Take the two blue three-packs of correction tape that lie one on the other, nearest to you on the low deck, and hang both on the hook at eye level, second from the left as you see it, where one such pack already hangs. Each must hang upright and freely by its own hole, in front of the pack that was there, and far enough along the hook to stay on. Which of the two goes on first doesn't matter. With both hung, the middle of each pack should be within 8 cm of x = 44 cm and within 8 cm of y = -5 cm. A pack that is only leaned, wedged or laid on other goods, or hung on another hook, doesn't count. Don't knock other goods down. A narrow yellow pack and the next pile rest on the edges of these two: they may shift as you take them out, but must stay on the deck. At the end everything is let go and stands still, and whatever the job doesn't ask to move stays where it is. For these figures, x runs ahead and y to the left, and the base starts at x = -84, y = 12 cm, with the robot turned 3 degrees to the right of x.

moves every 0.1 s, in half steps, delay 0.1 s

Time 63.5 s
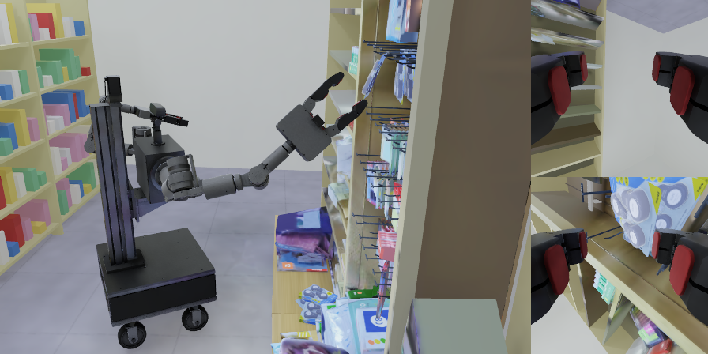C520 R577571665573440533567573483106e430653633 L379662941586530542456499590106e254689898 E500510

R461524480
R469520486
R478490495498506499500
R485460500494510499500
R495450502487516499460
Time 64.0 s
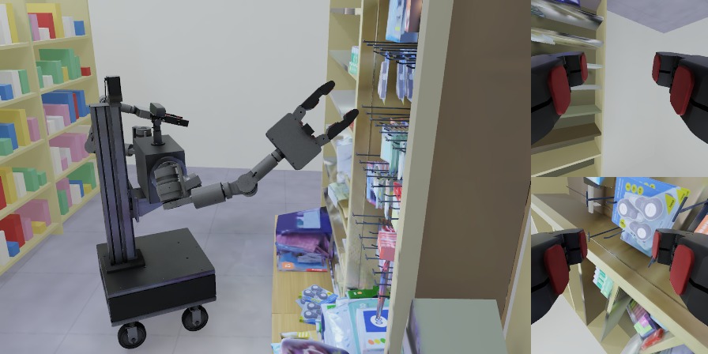C520 R570573662575441531566572479106e422659630 L379662941586530541457499590106e255689898 E500510

R503448503485522500460
R511450505484524502460
R518458504484524502460
R515460505485520500474
R515468505487516501479e534506507
